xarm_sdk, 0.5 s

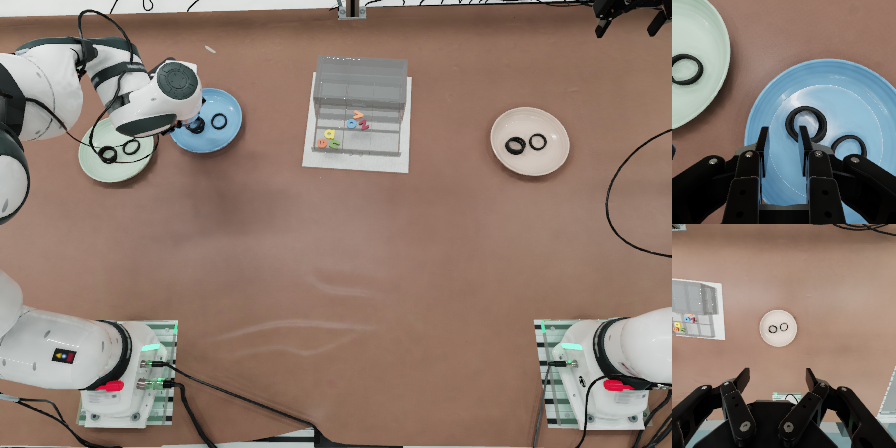R 523 -475 403, -12 -1 -99, -1 -100 1, 88. L 568 440 88, 34 34 -88, 71 -71 0, 28. Camera -44 20 1046, 32 3 -95, 0 -100 -3
right.set_servo_cartesian([523.1, -475.4, 402.5, 179.7, 6.8, -0.4])
right.set_gripper_position(848)
left.set_servo_cartesian([567.6, 440.3, 87.6, -179.7, -28.6, 44.7])
left.set_gripper_position(267)

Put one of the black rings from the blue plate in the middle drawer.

left.set_servo_cartesian([581.5, 444.6, 65.3, -180.0, -30.9, 46.0])
left.set_gripper_position(264)
